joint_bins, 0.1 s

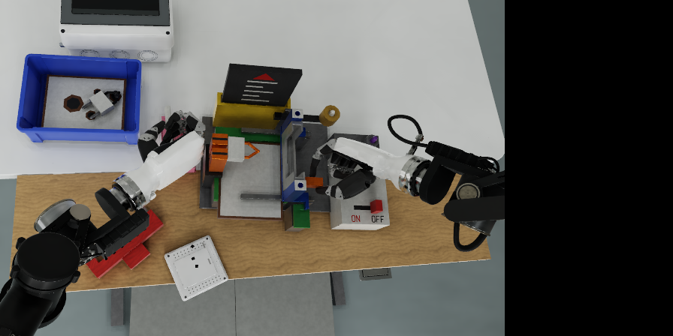R joints 87 -22 -37 100 -11 -29 -7, 330 -24 116, -34 88 -33, 94 31 -13, 16, tips -109 118 150, -123 161 166, -106 114 121, -122 112 104, -143 110 95. L joints -15 23 -46 -63 -127 29 25, 441 209 87, 77 7 -64, 9 -100 0, 26, tips 48 113 187, 51 175 197, 52 125 145, 71 129 131, 93 133 126. Camera 153 203 774, 29 -17 -94, -4 -98 17

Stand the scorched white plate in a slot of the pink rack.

128 128 128 128 128 128 128 0 128 128 128 128 128 128 128 128 128 128 128 128 128 128 128 133 134 127 115 128 123 125 91 128 128 128 128 128 128 128 128 128 128 128 128 128 128 128
